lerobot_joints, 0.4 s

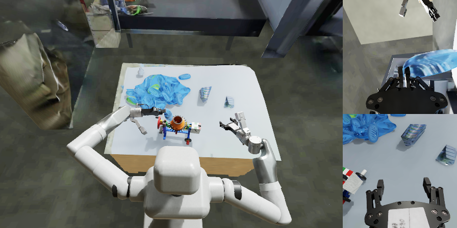R joints -33 59 35 -124 63 40 11, 437 -321 237, 81 35 -47, 38 -92 -2, 69. L joints -88 56 107 -85 42 -49 53, 429 70 353, 0 -99 16, 19 -15 -97, 4. Camera -122 19 1243, 51 1 -86, 3 -100 1
{"right_j1.pos": -33.0, "right_j2.pos": 59.4, "right_j3.pos": 34.8, "right_j4.pos": -123.6, "right_j5.pos": 63.2, "right_j6.pos": 39.9, "right_j7.pos": 11.1, "right_grip.pos": 100, "left_j1.pos": -87.9, "left_j2.pos": 55.9, "left_j3.pos": 106.7, "left_j4.pos": -84.7, "left_j5.pos": 41.9, "left_j6.pos": -48.7, "left_j7.pos": 53.2, "left_grip.pos": 5}

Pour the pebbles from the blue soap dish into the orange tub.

{"right_j1.pos": -33.0, "right_j2.pos": 59.4, "right_j3.pos": 34.8, "right_j4.pos": -123.6, "right_j5.pos": 63.2, "right_j6.pos": 39.9, "right_j7.pos": 11.1, "right_grip.pos": 100, "left_j1.pos": -92.2, "left_j2.pos": 58.0, "left_j3.pos": 104.9, "left_j4.pos": -82.6, "left_j5.pos": 64.0, "left_j6.pos": -51.7, "left_j7.pos": 63.3, "left_grip.pos": 0}
